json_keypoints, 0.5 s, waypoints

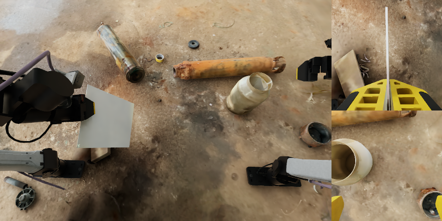R 275 -478 308, 45 0 -89, 0 -100 0, 94. L 141 223 295, 45 -30 -84, -6 -95 31, 1. Camera -83 -16 744, 45 3 -89, 4 -100 -1
{"right": {"points": [221.0, -478.1, 414.9, 274.9, -420.7, 307.9, 274.6, -534.7, 307.3]}, "left": {"points": [86.6, 258.4, 395.4, 140.5, 212.5, 297.9, 141.7, 232.6, 291.5]}}

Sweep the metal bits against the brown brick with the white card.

{"right": {"points": [220.9, -478.1, 415.1, 274.9, -420.7, 308.1, 274.6, -534.7, 307.5]}, "left": {"points": [114.5, 207.0, 414.6, 177.8, 150.2, 329.3, 184.7, 168.4, 324.7]}}
